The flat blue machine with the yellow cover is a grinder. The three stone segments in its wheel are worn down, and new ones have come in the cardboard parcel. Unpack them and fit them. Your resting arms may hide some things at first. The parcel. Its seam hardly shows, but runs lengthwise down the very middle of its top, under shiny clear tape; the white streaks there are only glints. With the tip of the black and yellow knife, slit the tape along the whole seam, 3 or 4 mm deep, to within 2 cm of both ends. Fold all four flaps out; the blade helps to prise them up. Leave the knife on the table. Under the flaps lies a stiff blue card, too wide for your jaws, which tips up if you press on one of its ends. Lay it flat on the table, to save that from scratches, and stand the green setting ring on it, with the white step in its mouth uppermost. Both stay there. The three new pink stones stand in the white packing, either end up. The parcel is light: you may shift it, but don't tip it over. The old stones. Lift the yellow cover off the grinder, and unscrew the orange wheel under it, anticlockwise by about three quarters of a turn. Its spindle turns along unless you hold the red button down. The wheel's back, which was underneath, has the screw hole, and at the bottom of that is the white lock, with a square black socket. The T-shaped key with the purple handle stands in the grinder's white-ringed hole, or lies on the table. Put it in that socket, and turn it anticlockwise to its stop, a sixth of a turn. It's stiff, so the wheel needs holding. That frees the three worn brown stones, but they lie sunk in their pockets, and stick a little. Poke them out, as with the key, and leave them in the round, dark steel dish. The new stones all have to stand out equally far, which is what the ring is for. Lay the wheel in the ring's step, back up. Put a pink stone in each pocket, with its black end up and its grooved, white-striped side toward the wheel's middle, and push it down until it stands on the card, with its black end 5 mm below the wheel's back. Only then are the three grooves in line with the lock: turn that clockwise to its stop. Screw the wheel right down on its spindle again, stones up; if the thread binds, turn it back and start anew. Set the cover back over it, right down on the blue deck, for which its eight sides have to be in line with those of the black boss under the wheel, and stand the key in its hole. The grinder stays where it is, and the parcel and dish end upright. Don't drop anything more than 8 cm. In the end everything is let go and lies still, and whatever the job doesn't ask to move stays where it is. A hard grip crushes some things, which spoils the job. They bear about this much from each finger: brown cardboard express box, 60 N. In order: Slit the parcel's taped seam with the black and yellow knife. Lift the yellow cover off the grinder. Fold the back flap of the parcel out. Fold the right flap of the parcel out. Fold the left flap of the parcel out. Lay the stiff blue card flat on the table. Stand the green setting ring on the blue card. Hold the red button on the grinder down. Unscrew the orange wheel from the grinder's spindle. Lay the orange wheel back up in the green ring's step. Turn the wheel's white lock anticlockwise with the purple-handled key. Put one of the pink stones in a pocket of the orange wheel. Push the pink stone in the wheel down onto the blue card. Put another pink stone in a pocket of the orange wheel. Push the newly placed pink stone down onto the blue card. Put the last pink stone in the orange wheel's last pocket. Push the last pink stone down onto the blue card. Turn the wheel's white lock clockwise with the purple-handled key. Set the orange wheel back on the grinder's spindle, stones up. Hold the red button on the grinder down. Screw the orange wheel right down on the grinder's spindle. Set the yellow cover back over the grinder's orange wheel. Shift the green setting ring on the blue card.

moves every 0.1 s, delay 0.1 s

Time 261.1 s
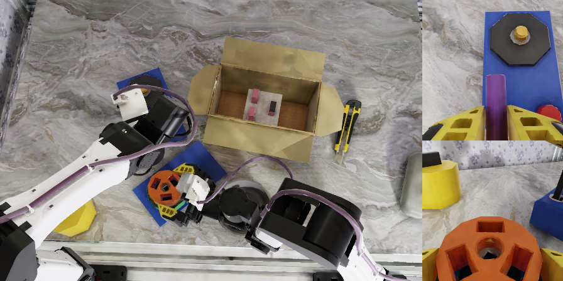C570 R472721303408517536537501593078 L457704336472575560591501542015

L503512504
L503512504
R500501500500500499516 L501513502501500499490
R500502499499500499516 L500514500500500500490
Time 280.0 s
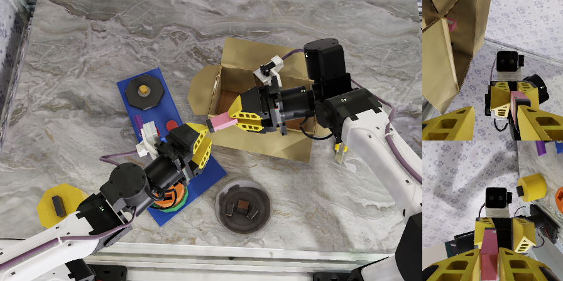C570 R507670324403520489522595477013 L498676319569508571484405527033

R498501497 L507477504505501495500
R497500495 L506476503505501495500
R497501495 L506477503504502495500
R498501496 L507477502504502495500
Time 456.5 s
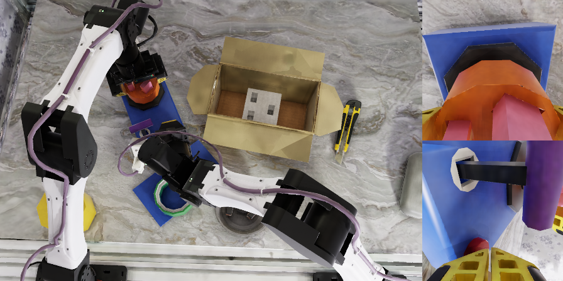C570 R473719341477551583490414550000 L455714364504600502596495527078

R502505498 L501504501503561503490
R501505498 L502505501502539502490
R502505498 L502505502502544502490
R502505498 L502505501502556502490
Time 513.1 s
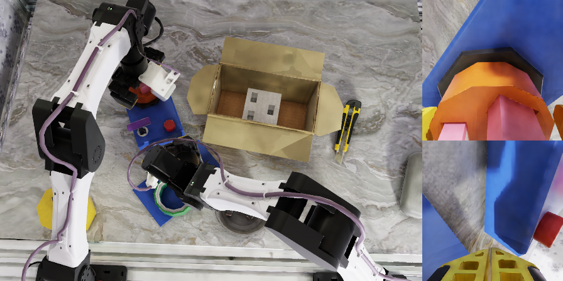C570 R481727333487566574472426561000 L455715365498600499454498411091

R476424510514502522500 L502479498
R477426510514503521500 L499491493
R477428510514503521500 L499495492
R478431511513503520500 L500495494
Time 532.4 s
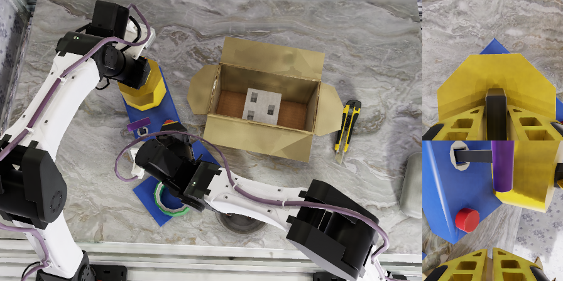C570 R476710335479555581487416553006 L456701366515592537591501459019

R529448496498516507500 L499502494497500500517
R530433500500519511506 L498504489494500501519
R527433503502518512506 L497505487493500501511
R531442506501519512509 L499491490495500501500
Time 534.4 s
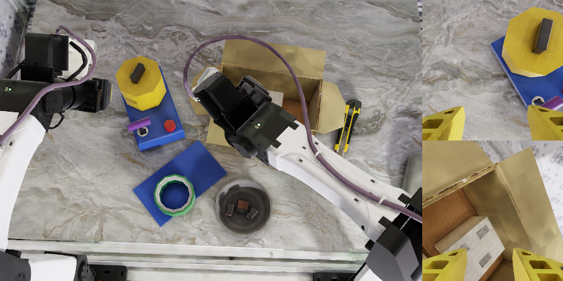C570 R516686345504570572559440554036 L434683345504585553599503488049

R543480495499513515506 L463478466508482501508
R541481491500513514500 L464480467508483501500
R542480485501512514507 L464484466507483501500
R543480481501512514507 L465486464506483501500
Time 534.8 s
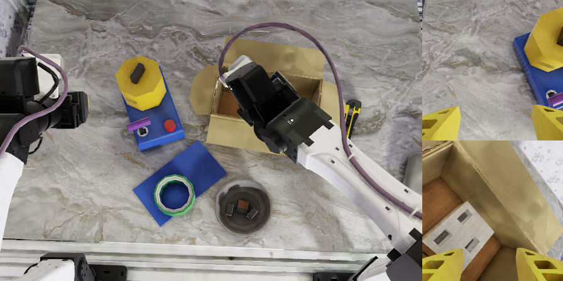C570 R528683345505571570573449545043 L424678335496580560600502504057

R544481478501512513500 L466485464506484501500
R543479476502512513507 L467485465506484501500
R542480473502512512506 L468486465505485501500
R542482471502512512500 L469488464505485500500
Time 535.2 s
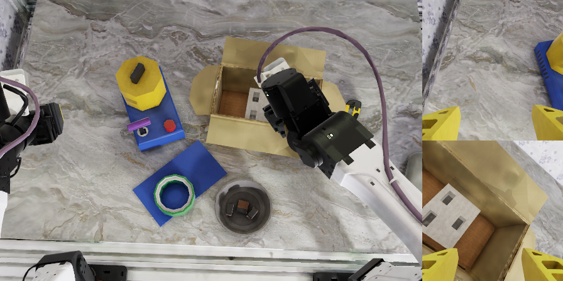C570 R541679338505570571584458535053 L413673326485574565598502520057

R531486478502509509500 L480492472502490499500
R532487478502509509505 L492497481500495499500
R534489477501510509505 L502501490
R541489473501511510500 L504502492
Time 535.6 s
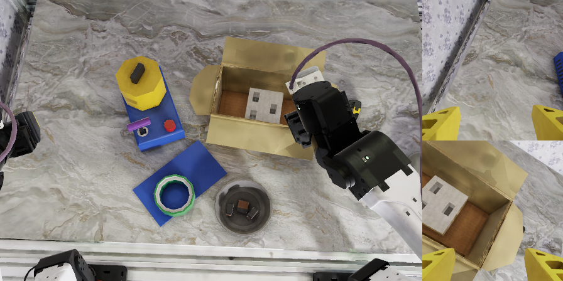C570 R550675332506569572590466526057 L404670321476571567595501532057

R532488478502509508500 L504502492
R532489479502509509500 L504502492
R534492480500510510500 L504501493
R541494479500511511500 L503500495
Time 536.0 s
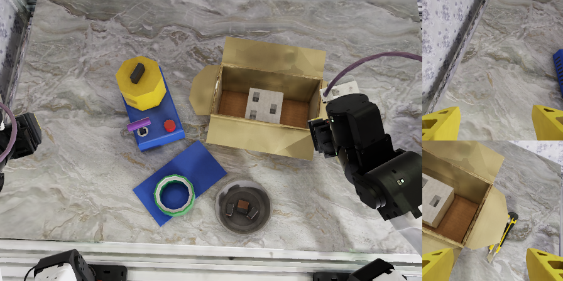C570 R560672326507568573595474515059 L405670320477572566595501532057

R544492480500512513500 L501499497
R541492483501511513500
R535494487500510513500
R520498490500505509500
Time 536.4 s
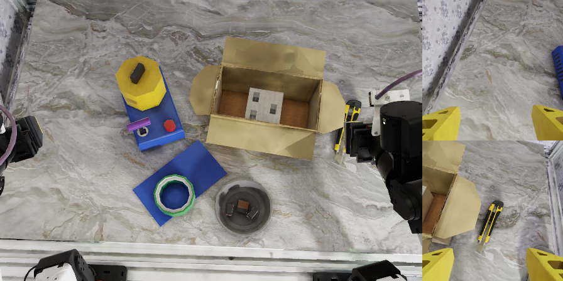C570 R575670321512568572599485498059 L406671318478573565595500532057

R514499492499502508500 L500498501
R512499492499502507500 L500498501
R516498493500503506500 L500498501
R513496493501502505500 L499498501
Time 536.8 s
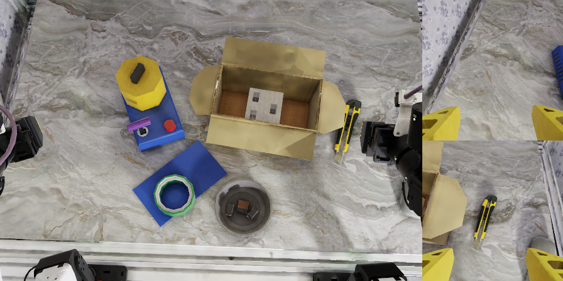C570 R582671320512570570599493490059 L406671318478573565595500532057

R509495494501500504500 L499498501
R507495494501499503500 L499498501
R507494494501499502500 L499498501
R507494495501499502500
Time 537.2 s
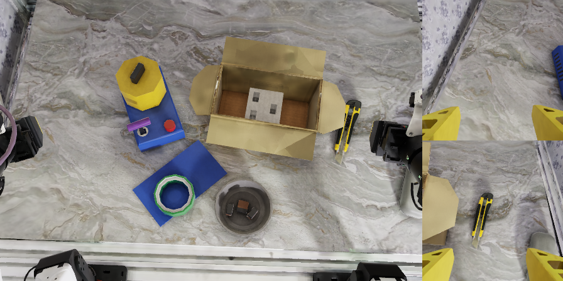C570 R586672319511572569599498486059 L406671318478573565595500532057

R508493495502499501500 L499498501
R505493496502499501500 L500498501
R502492496 L500498501
R500492497502497499500
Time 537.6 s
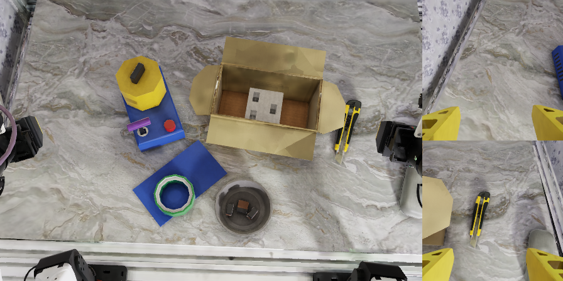C570 R588672319511572568599501483059 L406671318478573565595500532057

R500492497502497499500
R500492497502498499500
R500492497502498499500
R500492497502498499500 L499498501
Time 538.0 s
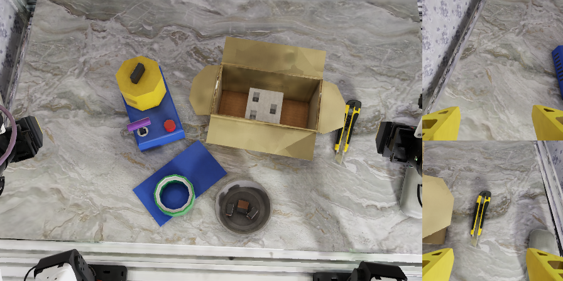C570 R588672318510573568599501484059 L406671318478573565595500532057

R500491498503499499500
R500491499503499499500
R500492500
R500495501
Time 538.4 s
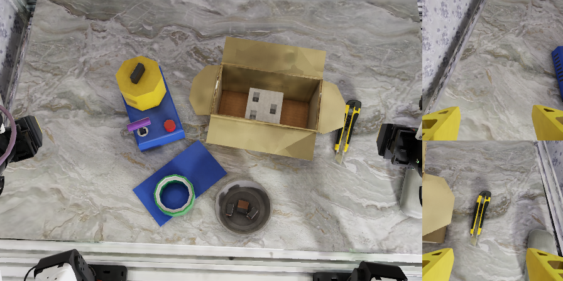C570 R588671318510572569599500486059 L406670318478572565595500532057

hold
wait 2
R488506493497498499500
R476511486493496498500
R466516479490494498500
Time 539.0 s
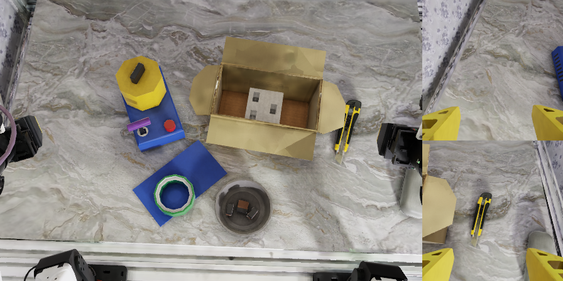C570 R586670317508572569599500489059 L406670318478572565595501531057

R476516480490498498500
R479517483491501496500
R476517486492501495500
R471517488493499495500
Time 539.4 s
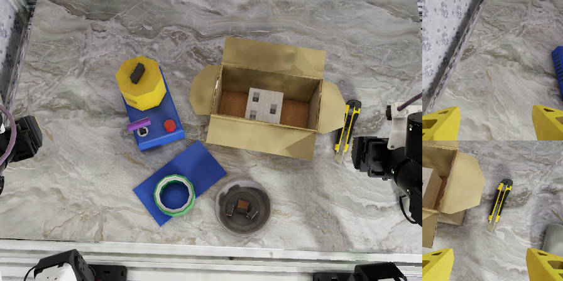C570 R574673313501577564600499500059 L406670318478572565595501531057

R471520492493500495494
R472523495492501495494
R470525498492500495500
R470527498491500494500
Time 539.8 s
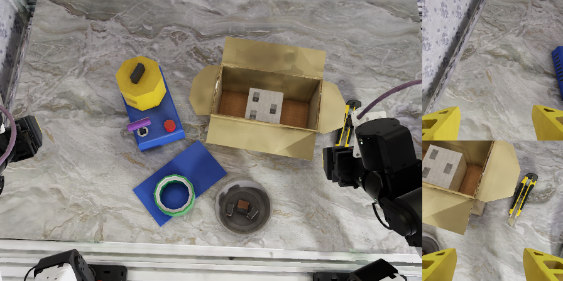C570 R560677310495580560599498510053 L406670318478572565595501531057

R470527498491499494500
R470526498492498494500
R469524498492497494495
R467522497492496494495
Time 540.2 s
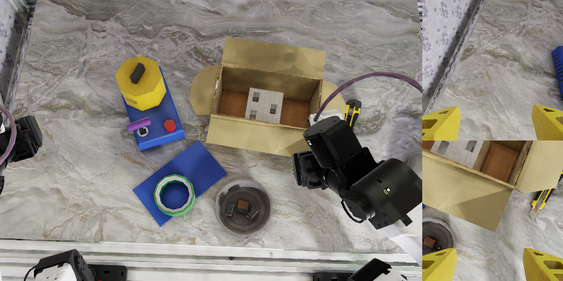C570 R548686309494587549598496519052 L406670318478572565595501531057

R465520497492495495500
R464520492491495495500
R463519487491494494500
R464519483490494494500
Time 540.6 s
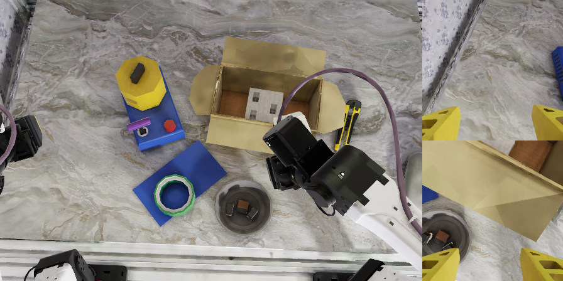C570 R536691308494591541596494528049 L405670319478572566595501531057

R465519480489494494494
R467519478489494493494
R467519476489494493500
R466520477489494493500
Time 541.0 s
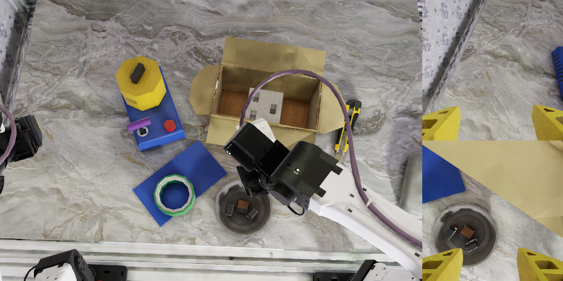C570 R522695305492594533592494538043 L405670319478572566595501531057

R466522479489494492500
R466523480489494492500
R480519484491496493500
R481522487491496492500
